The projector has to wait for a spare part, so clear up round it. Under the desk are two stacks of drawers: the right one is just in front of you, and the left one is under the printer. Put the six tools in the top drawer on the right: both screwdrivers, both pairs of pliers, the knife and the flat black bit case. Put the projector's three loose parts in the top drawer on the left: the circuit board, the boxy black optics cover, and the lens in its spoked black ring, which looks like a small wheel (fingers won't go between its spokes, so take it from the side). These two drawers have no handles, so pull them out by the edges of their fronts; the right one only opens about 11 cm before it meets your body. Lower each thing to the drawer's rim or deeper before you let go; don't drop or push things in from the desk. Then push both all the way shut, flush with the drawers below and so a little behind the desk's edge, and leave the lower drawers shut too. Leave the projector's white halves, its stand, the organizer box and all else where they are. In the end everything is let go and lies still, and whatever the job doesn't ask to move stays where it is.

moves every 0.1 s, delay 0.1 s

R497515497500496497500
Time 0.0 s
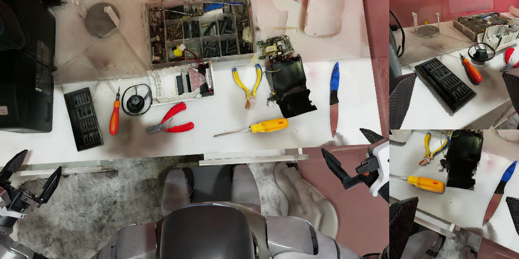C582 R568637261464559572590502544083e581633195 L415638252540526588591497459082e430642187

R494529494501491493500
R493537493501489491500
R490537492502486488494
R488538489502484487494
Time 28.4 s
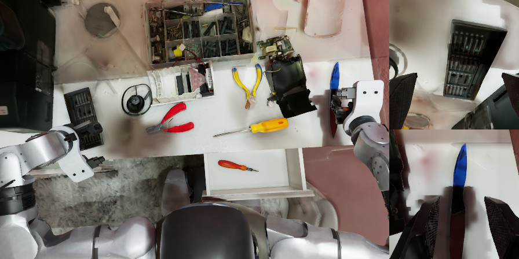C582 R582659288508571570599490499041e583612214 L428657266496597525407505464081e424613216

L493499497502506504500
L493499497502506504500
L492499497503506505500
L496501497502505503500
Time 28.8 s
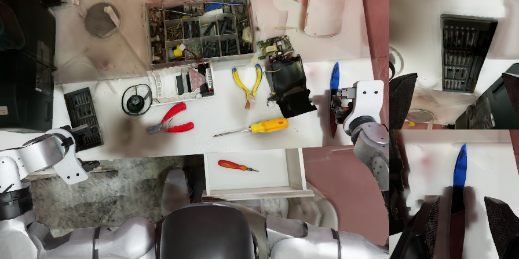C582 R582659288508571570599490499041e583612214 L425656266492595529404501471081e424613215

L499502497500503501500
L502502498
L502501498
L502502499
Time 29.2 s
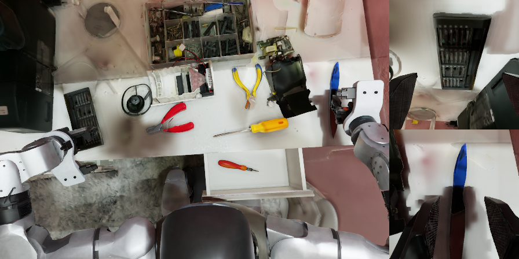C582 R582659288508571570599490499041e583612214 L424656265491595530404499473081e424612214

L502502499
L501502499
L501502499
hold
hold
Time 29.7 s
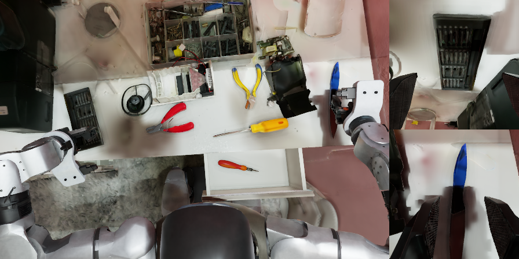C582 R582659288508571570599490499041e583612214 L424657265491595530404500473081e424613214

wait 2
L499515503499500499500
L497529505498500499500
L492539507497500502500
L494527505
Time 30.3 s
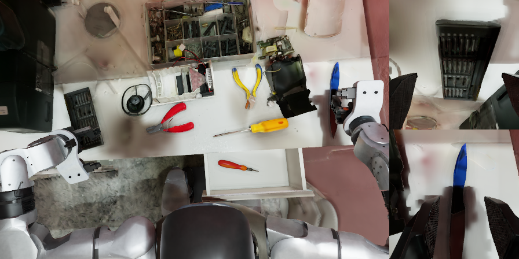C582 R582659288508571570599490499041e583612214 L425666267494596526404502473081e424614216

L494523505
L495524504
L496518503
L496510503
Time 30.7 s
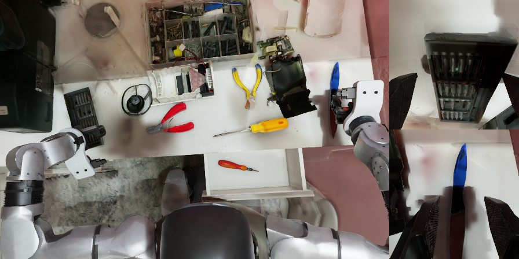C582 R582659288508571570599490499041e583612214 L424674267494596526404501473081e424615217

L497505502
L498504501500500501460
L498502500499500501460
L500502499499501500460
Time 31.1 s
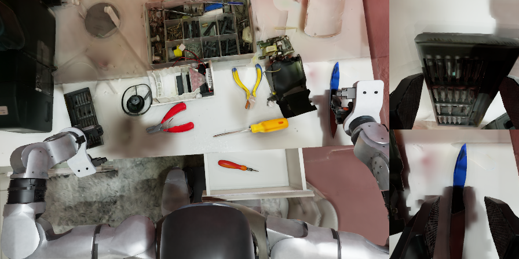C582 R582659288508571570599490499041e583612214 L423674268493596527404500472066e424615218

L500502499499501500460
L500502498499501500460
L500502498
L501494499
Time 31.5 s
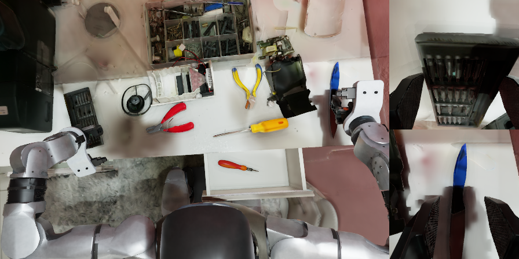C582 R582659288508571570599490499041e583612214 L423674268493596527404501472066e424615218

L501486499
L501475499500499501490
L501466502502497502490
L501474502502498501490
